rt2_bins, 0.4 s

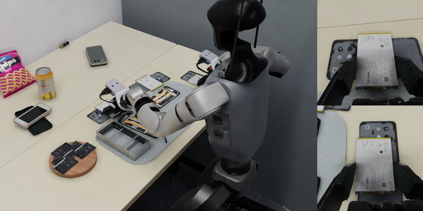R 256 -283 15, 64 2 -76, 1 -100 -1, 63. L 423 65 14, 75 -5 -66, -7 -100 0, 63. Camera -410 882 910, 48 -63 -61, -79 -61 0

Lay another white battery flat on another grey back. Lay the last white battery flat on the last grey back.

0 128 128 128 128 128 128 94 128 128 128 128 128 128 91
